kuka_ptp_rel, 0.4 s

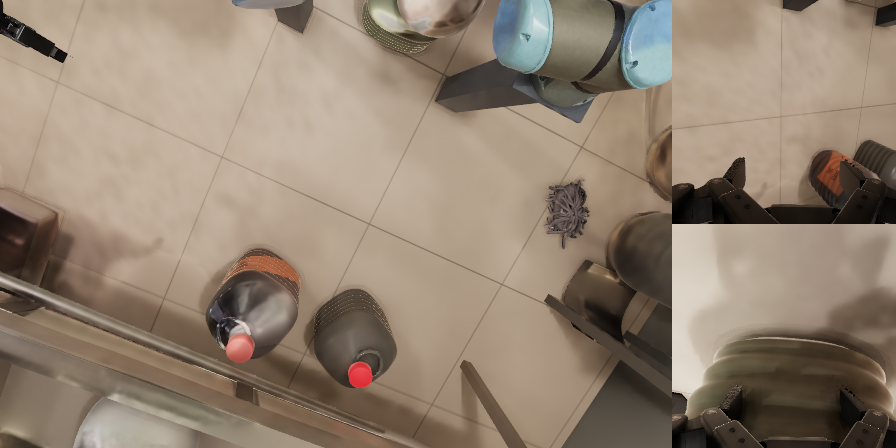R joints 105 17 65 -134 -75 186, 308 -11 92, -65 9 -76, 3 -99 -14, 88. L joints 206 -59 114 -129 -71 -65, -402 621 637, -18 -41 -89, 1 -91 42, 87. Camera -314 85 1531, -18 -14 -97, 43 -90 5

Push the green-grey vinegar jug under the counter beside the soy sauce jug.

R: PTP_REL {A1 0.34, A2 -0.32, A3 0.35, A4 0.10, A5 -0.36, A6 0.42}
L: GRIP(87.1)
